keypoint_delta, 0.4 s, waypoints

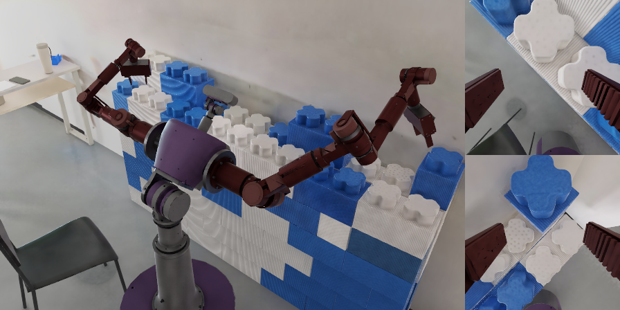R 732 829 1328, 47 88 6, 12 0 -99, 77. L -534 972 2158, -4 90 43, 100 1 9, 78. Base. Camera 2030, 0 56 83, 100 0 0

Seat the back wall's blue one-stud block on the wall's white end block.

done
